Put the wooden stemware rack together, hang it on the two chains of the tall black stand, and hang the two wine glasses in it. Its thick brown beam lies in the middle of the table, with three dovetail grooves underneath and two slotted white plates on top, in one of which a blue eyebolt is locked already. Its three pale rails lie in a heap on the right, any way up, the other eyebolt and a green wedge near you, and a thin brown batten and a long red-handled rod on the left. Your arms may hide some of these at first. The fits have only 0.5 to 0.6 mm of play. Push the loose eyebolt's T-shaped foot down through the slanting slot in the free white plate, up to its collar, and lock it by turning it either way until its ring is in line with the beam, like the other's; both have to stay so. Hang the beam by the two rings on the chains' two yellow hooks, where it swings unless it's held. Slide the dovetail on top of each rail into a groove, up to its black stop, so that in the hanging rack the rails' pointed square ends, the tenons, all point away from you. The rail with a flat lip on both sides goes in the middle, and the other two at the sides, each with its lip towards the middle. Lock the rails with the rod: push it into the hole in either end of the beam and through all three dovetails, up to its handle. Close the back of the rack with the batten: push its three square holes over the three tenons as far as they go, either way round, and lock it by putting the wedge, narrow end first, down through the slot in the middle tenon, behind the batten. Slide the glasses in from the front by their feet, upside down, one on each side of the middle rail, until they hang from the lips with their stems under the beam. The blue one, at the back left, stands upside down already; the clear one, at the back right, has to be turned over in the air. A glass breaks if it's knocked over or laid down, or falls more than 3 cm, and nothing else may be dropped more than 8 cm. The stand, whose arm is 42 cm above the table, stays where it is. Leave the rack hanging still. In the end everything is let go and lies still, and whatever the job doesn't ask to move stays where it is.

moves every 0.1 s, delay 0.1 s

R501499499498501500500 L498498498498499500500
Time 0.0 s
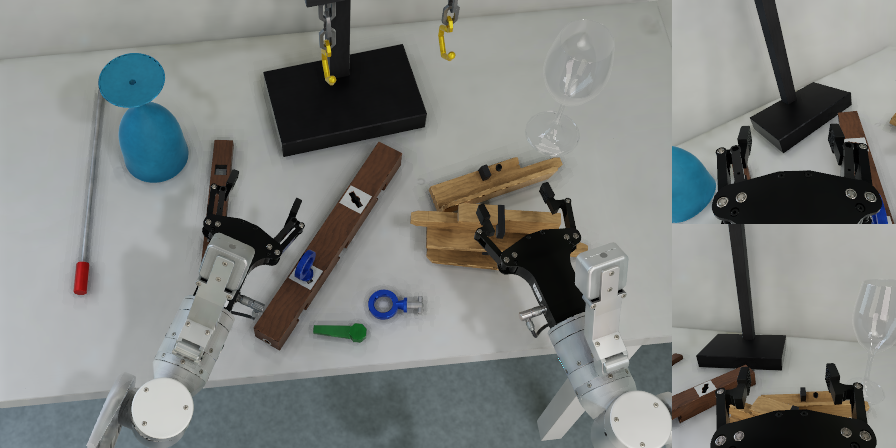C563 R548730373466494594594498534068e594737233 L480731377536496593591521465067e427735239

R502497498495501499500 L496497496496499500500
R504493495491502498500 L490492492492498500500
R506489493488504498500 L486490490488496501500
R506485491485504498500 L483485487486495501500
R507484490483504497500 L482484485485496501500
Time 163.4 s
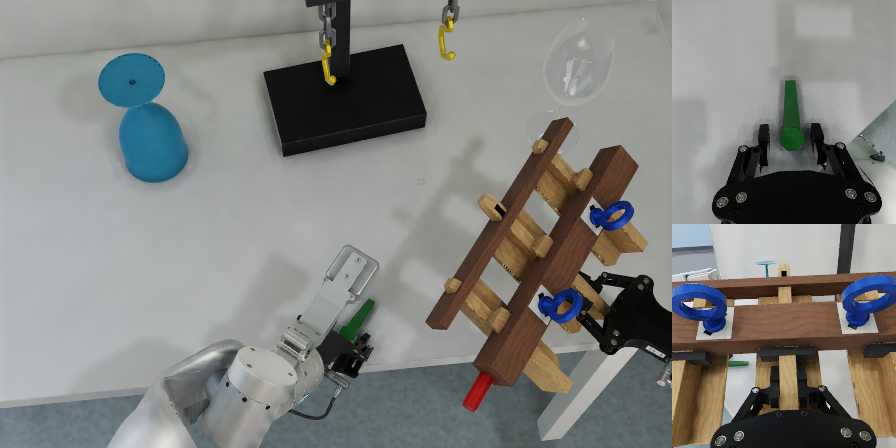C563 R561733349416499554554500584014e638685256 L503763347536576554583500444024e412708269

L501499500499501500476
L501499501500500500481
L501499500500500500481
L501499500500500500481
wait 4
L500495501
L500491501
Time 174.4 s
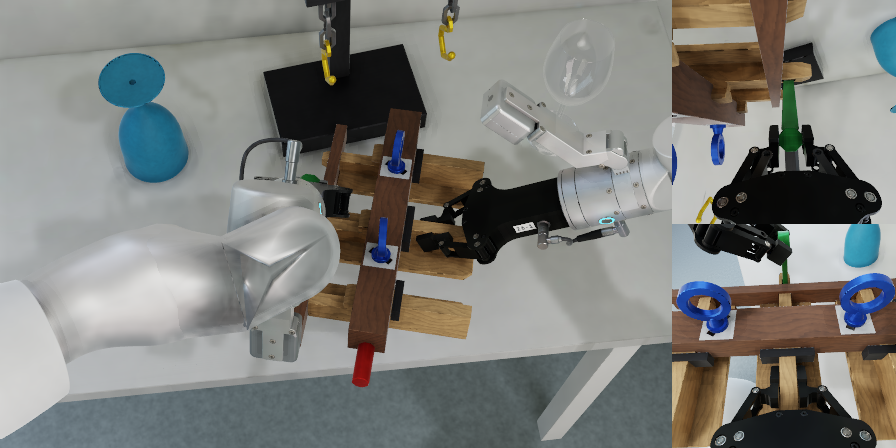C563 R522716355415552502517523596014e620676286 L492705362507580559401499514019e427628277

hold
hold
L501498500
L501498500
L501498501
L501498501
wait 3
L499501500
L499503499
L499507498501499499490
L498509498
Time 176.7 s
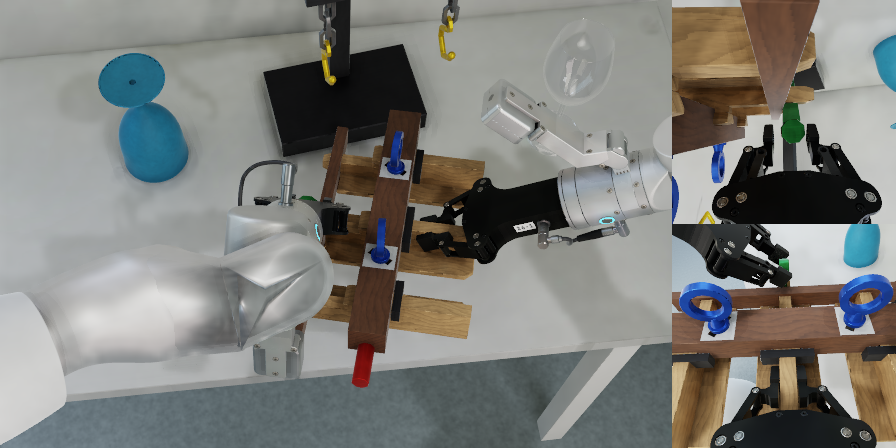C563 R522716355414552502517523596014e620676286 L492711361509580559401502512030e425630277

L499502500
L499502500
L499502500
hold
hold
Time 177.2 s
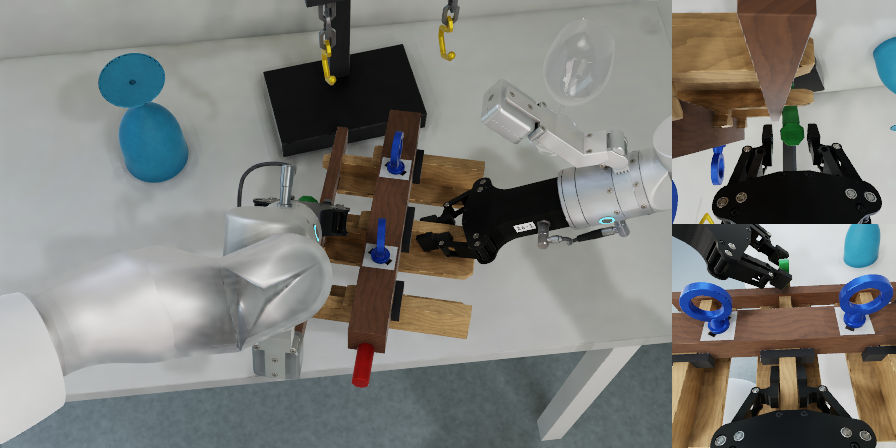C563 R522716355414552502517523596014e620676286 L492711361509580559401502512030e425630277

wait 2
L499497499
L499493497
L499484493
L499478491
R500499500 L498475491501499499500
R500499500500501500490 L496475491501499498500
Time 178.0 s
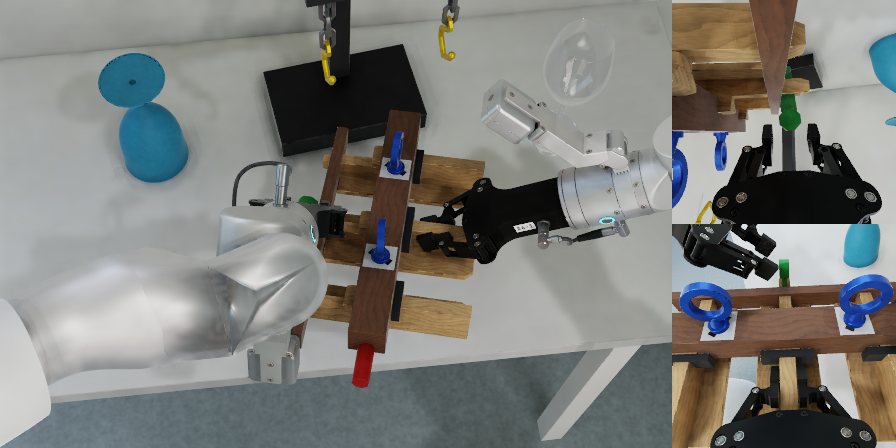C563 R521716355414552503517523596014e621676285 L491704357509580559401503512030e421628273

R500498501500504500490 L492482496499498494509
R500498502501507500490 L489489500498496490509
R499497501502509500490 L485499505497493485506
R498497500502511499490 L482505507496492482500
R497496500503511499490 L479510508495492482500
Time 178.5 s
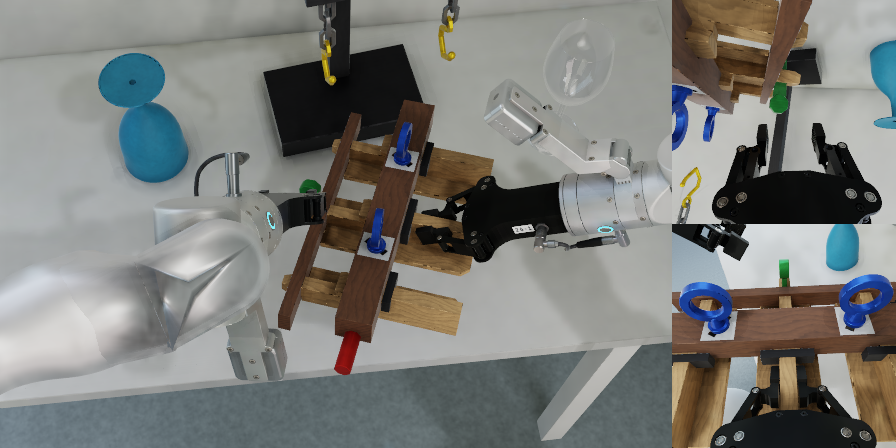C563 R521714357416552516530520593014e624676282 L486701357521579558403523504038e413632268

R497496499503511500490 L480510508495492482500
R497496499503511500490 L479510509495492482500e473528491
R498497499503511500490 L479510510495492481500e475529491
R497496499503511500490 L480510510495492481500
R498497500503511499490 L480510509495492482500
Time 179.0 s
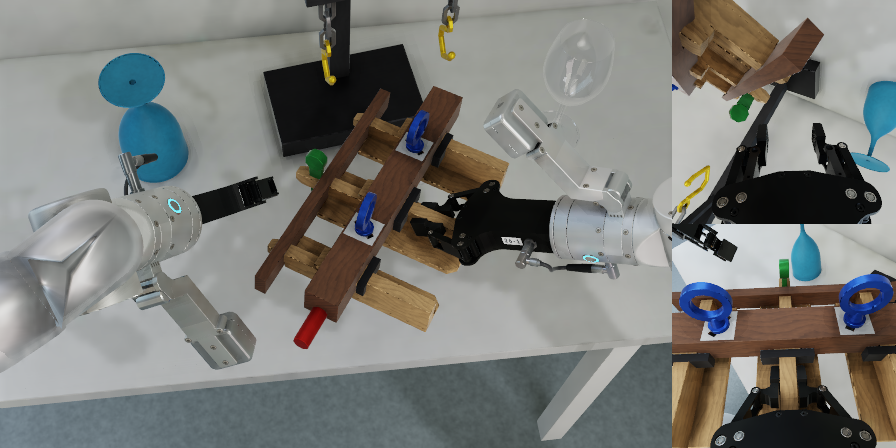C563 R521712358422551537550515586014e629677276 L476706362539573556416553489038e400643263

R498497500503511499490 L480510509495492482500
R498496500503511500490 L479510509494492482500
R497496500503511500490 L479510509494491482500
R497495500503511500490 L479510509495491482500
R497496500503511499490 L479511509495492482500
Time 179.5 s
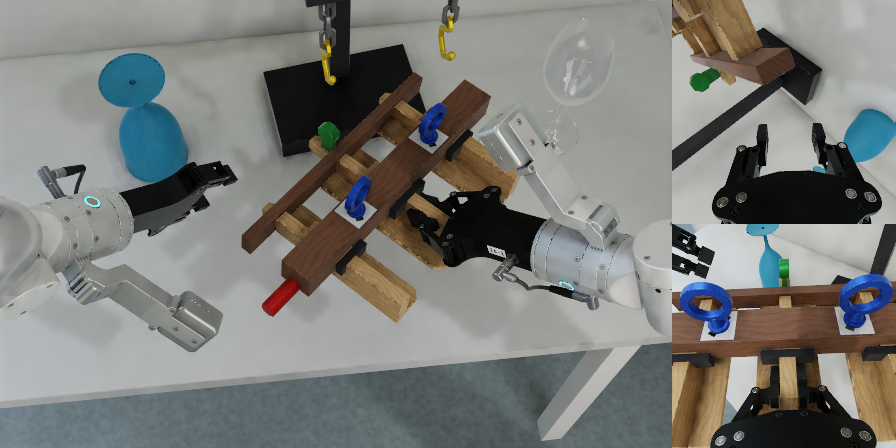C563 R520710359433549557568510572014e630680274 L466710366555560558443578473038e394654258

R498495500503511499490 L478511509495492482500
R496495500504511500490e496511502 L478511509495492482500
R496495500504511500490e494513504 L479512509495492482500
R496496499503511500490 L479512509495492482500
R496495500503511500490 L479511509495492482500
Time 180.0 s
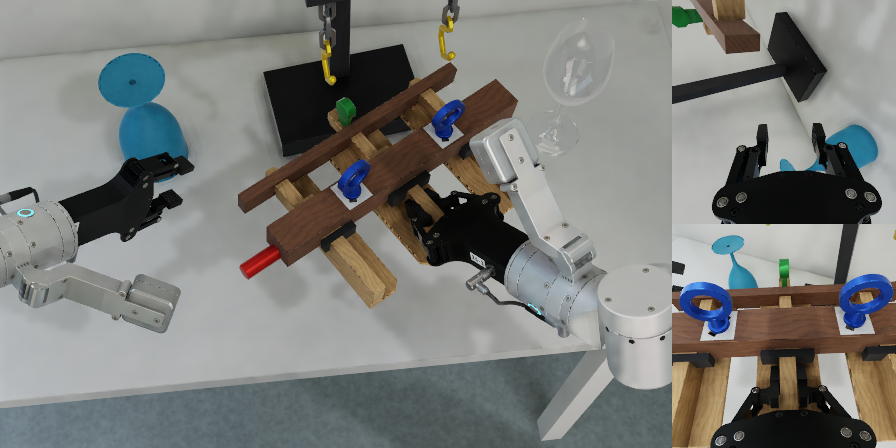C563 R520708360446546571581506558014e628683275 L457714370564546562473589463038e391661256

R496494500504511500490 L479511509495492482500
R496495501504510499490 L479511509495492483500e499518500
R496496500503510499490 L480511510495492483500e499518501
R496496500503511500490 L480510510495492482500
R496497500503511500490 L480511509495493482500
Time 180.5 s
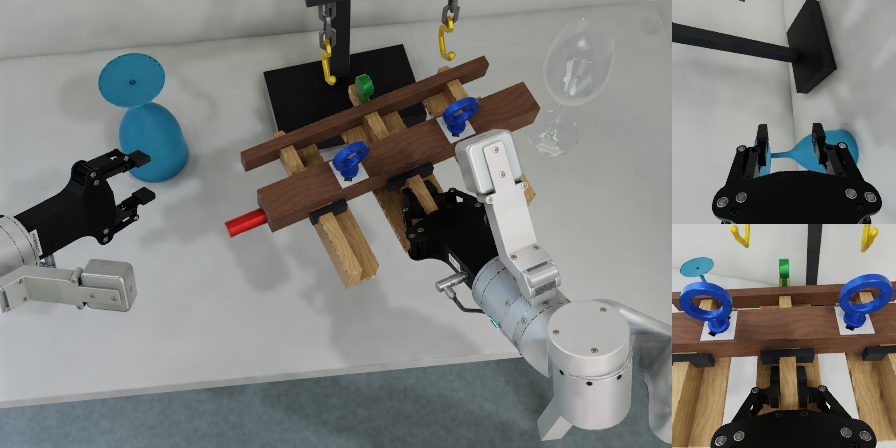C563 R519704362463541583592503540014e622687280 L447719374567529569508589455038e391668256

R496497500503511499490 L481510509495493482500
R496496504502509499490 L484509509496493485500
R495495508501508499490 L487508508497494487500
R498495512500506498490 L494505505498497492500
R497494512499502499490 L498503502499499497500
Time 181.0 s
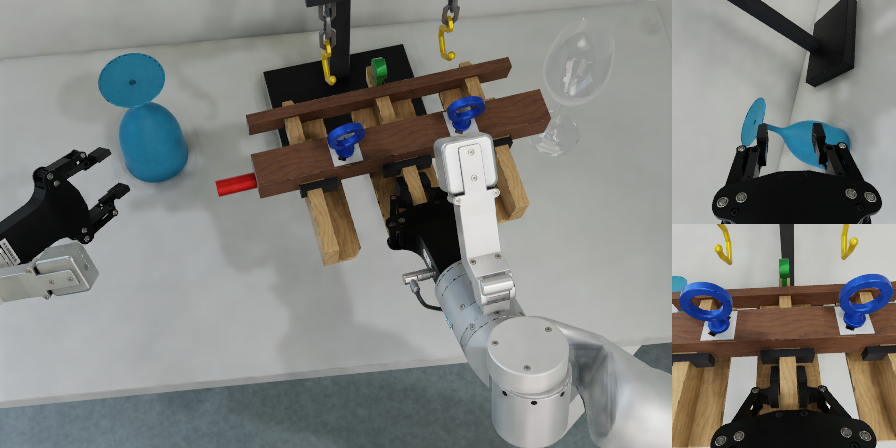C563 R517703364476541588597501525014e613690287 L439723377565516575535581453038e392673258

R499494511 L500499501
R500493510500501499490 L500499501500500498500
R499495507 L500499502
R500495507500501499490 L501499501
R500496507 L502498501
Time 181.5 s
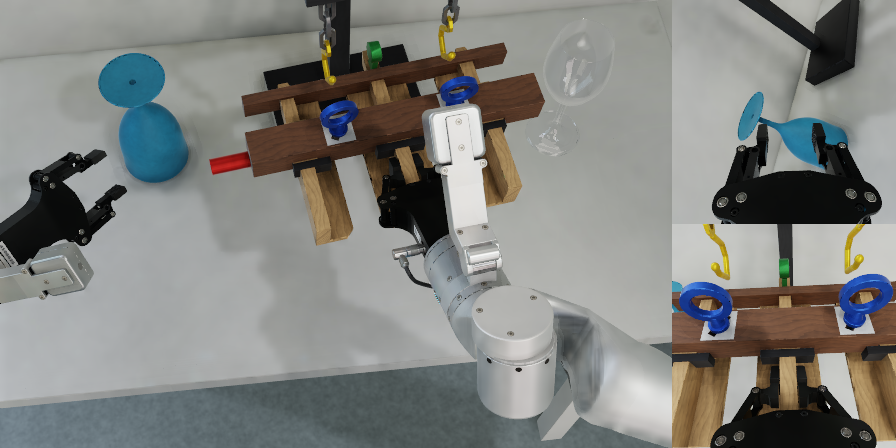C563 R516702368477543587597502524014e610688290 L438724378565515575536580453038e392674259

R500495508500501499490e498489505 L502497501
R500496505e499490504 L502497501
R500497503 L502498501
L501499500
hold
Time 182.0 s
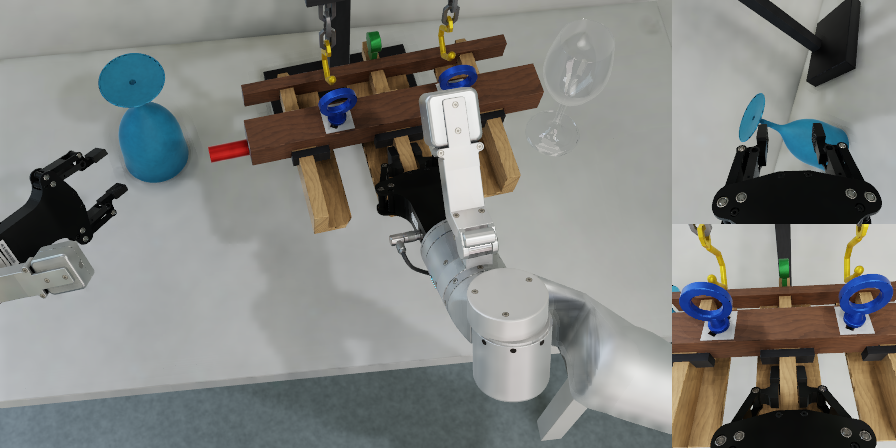C563 R516701370478544587597502524014e609686291 L438723378565515575536580453038e392674259

hold
hold
hold
hold
hold
hold
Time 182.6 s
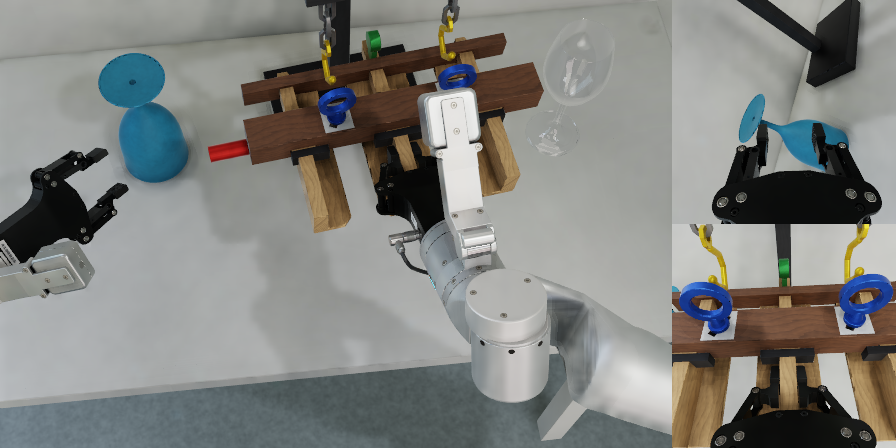C563 R516701370478544587597501523014e609686291 L439723378565514575536580453038e392674259

R500500502 L500501501499499498500
R500500503 L500502502499498496500
R499499508499499499490 L500505504498497492500
R498499511 L500507506497496489500
R498498514499500500490 L501510507496494486500
R497498516498500500490e494490507 L501511507496493484500
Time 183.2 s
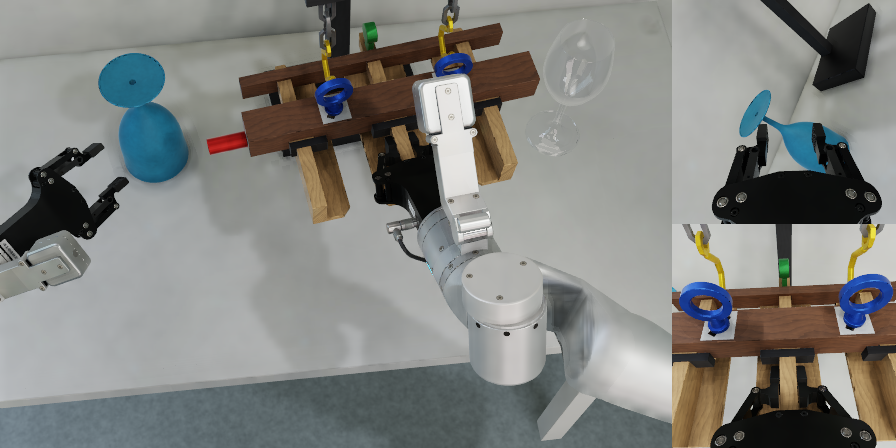C563 R515701375478545586597500524014e608684293 L438724381560505580555569454038e394678261

R497498515e494489507 L502512507496494484500
R499499514 L501512508495494484500
R499503510 L501511508495494484500
R499506507 L502511507495494484500
R500509504 L503512507496494484500
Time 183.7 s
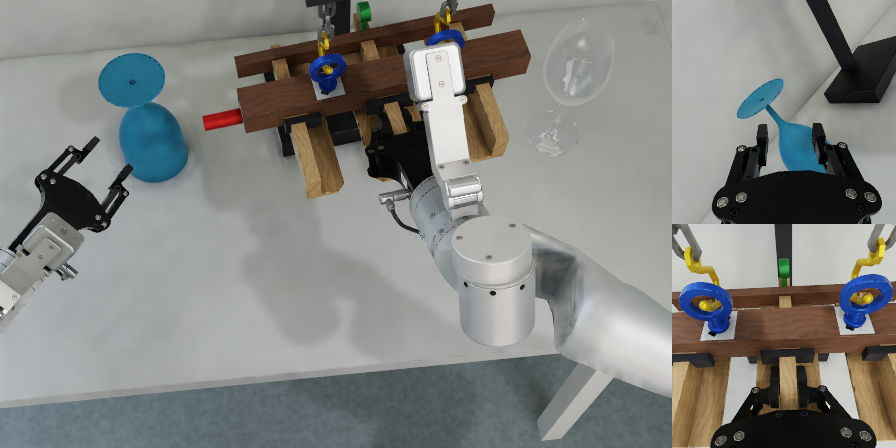C563 R514701380478546586597500524014e606682294 L437727385551494586577549458038e397683264

R500511501 L503512507496494484500
R500511499 L502512507495494484500
R501511499e501498500 L502511507495494484500
R501509499e501497500 L502511507496494486500e507519501
R501506499 L503510505497495488500e507518500
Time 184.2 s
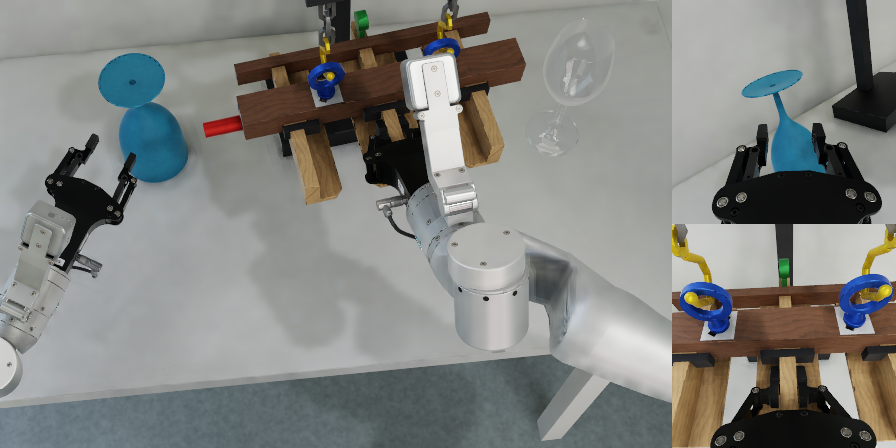C563 R514706380478546586597500524014e606683294 L437731390538486592591522466038e400690267

R500504499 L501509504497496489500
R500503499 L501508504497496490500
R501504499 L501507505497496490500
R501503499 L501506503498497492500
R501503499 L502505502499498495500
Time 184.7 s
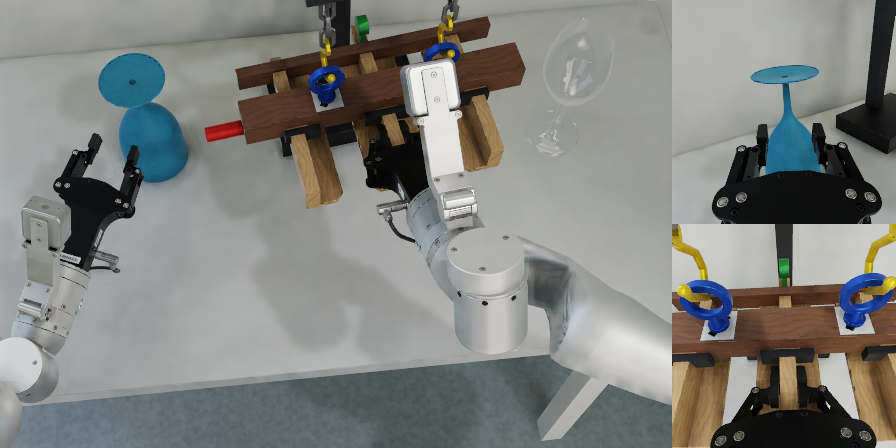C563 R514707380478546586597500524014e606683294 L437733392528484595596503472038e403695267

R500502499 L501505501499498496500
R501502500e500495501 L501504501499499497500
R501502500e500495501 L500503500
L501502499
L501503499
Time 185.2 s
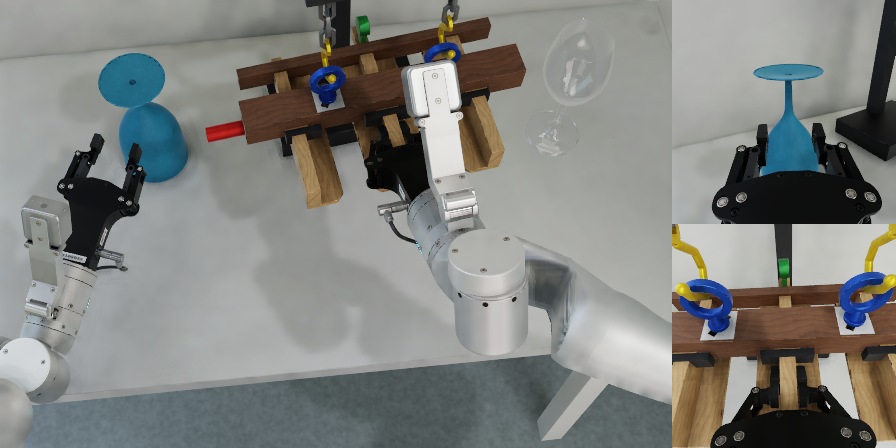C563 R514707380478546586597500524014e606682294 L437734393526483595596500473038e404697268

L501503499
hold
hold
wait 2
R500501500499500500527
R500501500499500500527
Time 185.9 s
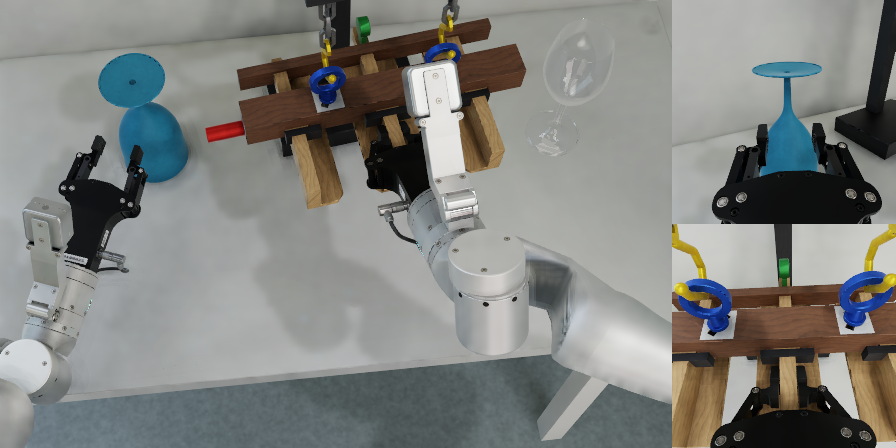C563 R514707380478546586597501524017e606682294 L437734392526483595596500474038e404697268

R500500500499500500522
R500500500500500500505
hold
hold
hold
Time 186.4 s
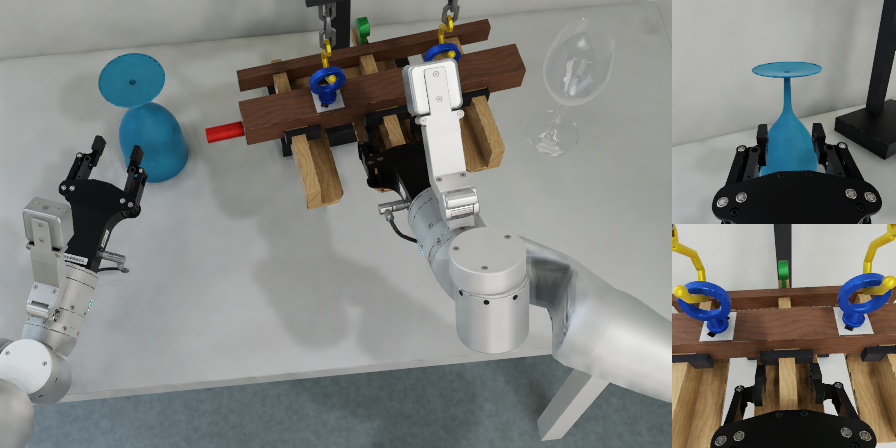C563 R514707380478546586597500524039e607682294 L437735393526483595596500474038e405697269

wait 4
R500499497 L501499505
R501498494501500500500 L502498509
R503494488503500500500 L506496518
R504491484505500501500 L508493526
R504489479505500501500 L510490529
R504488476505500501500 L510490529
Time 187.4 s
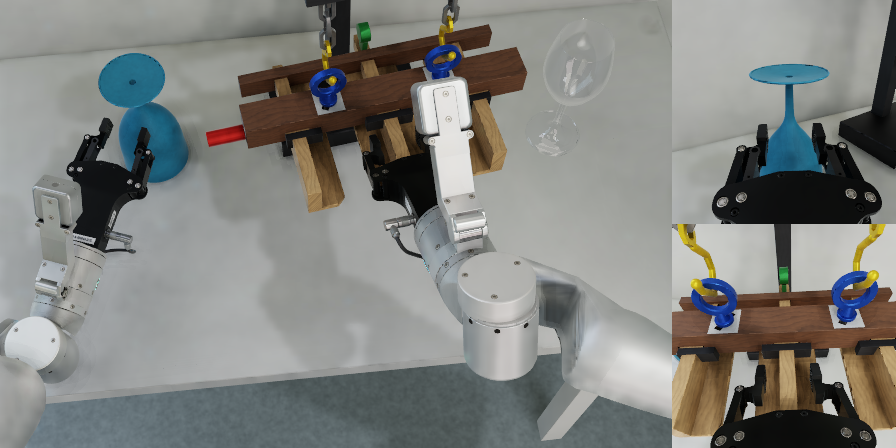C563 R516703374478541588597500524039e610682292 L439734401526484595596500474038e410699273

R508491478506500501500 L509491525
R512496481506500501500 L508492521
R522507489505502501500 L505494515
R529515495505502500500 L503495510
R520514498 L501496505
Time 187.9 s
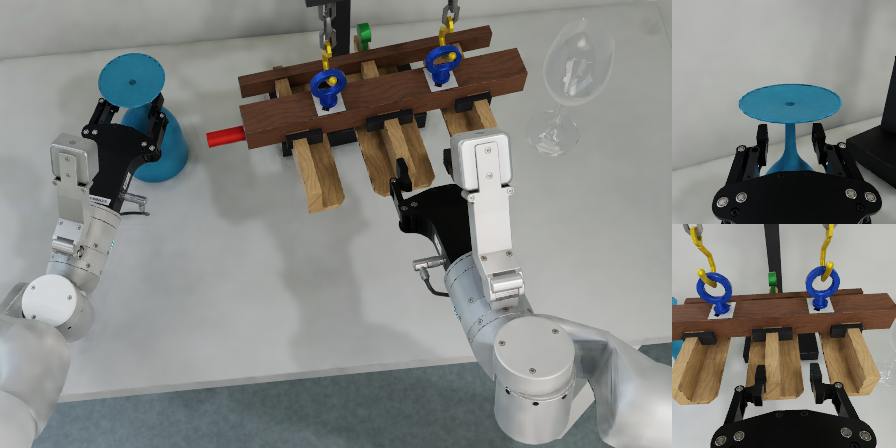C563 R525703367479531593598500522039e618684285 L442732410526484595596500474038e418701279

R519515500501502500500 L500496502
R524516503503502501500 L500496501
R531524504503503500500 L500497501
R532524504503503500500 L498497501
R532524504502503500500 L498497501
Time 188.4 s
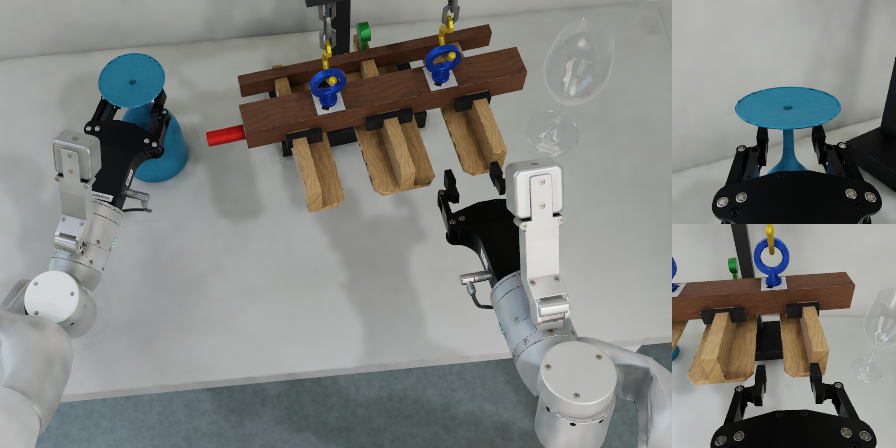C563 R537711369482525595598500519039e625686277 L442732410526484595596500473038e419701279

R532523505502503499500 L499498501
R531523505503503499500 L499499501
R532523505503503500500
R532524504502503500500
R532523504503503500500
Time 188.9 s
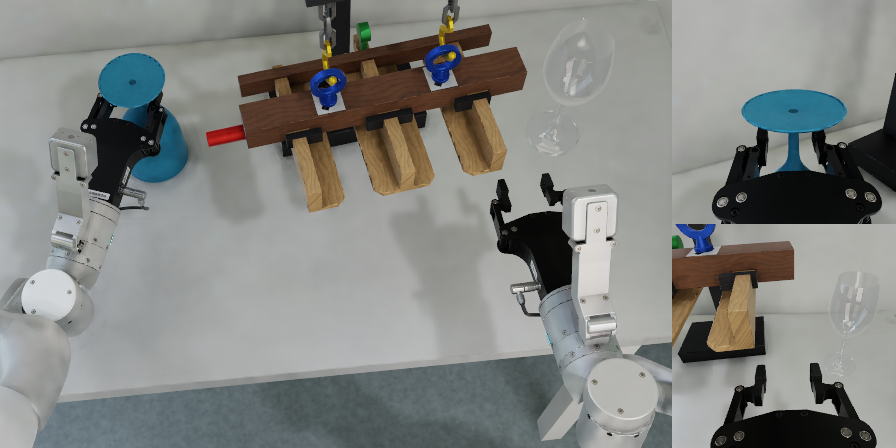C563 R552721372486520597599500514039e631687269 L442731411526483595596500474038e419701279

R532523504503503500500
R532524504503503499500
R532523505503503499500e503509488
R532523505502503500500e502509489
R533521505503503500500
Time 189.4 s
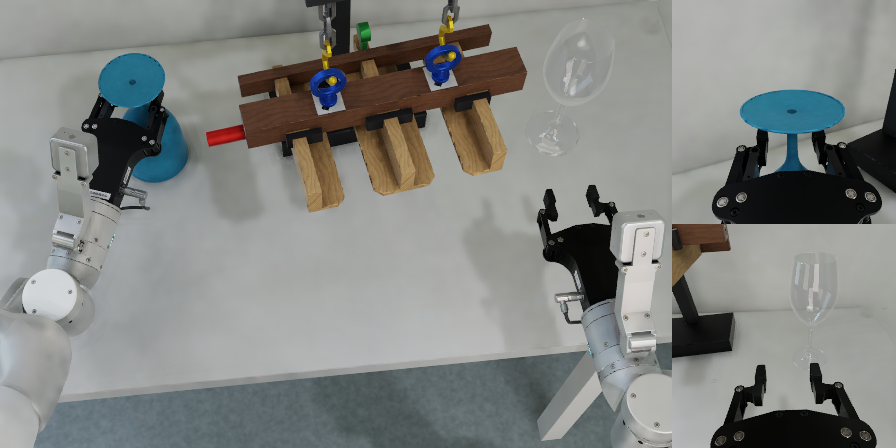C563 R567732375490515598600500510039e632690265 L442731411526483595596500474038e419701279

R528521512503503499500
R525524517503503500500
R514517514
R505515519501502499500
R497512528
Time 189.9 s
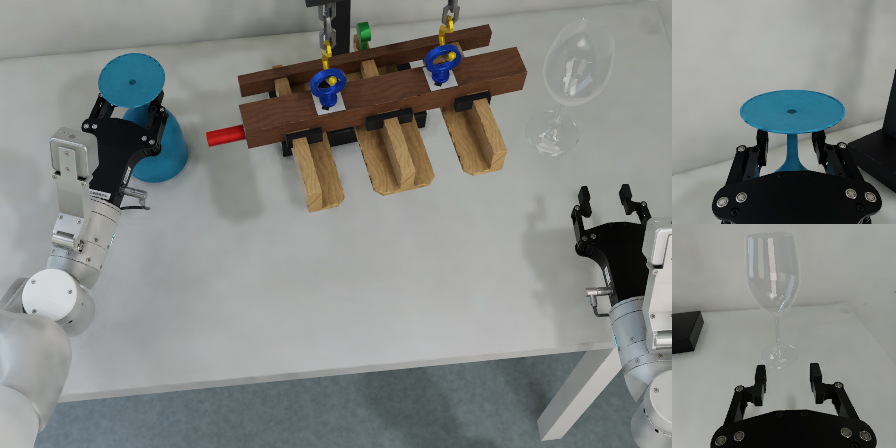C563 R576742383494510599600500506039e629695266 L442731411526483595596500474038e419701279

R496510528502501500500
R498505525
R496504521
R496502518
R497501515
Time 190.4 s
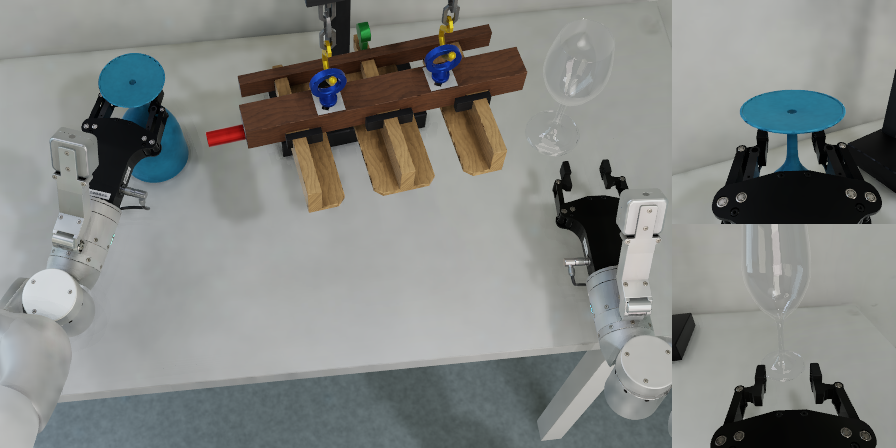C563 R573746394495509599600500505039e622700273 L442731411526483595596500474038e419701279

R497501512501501500500e491509505
R498500510e492508503
R498501507
R499501507
R498501508
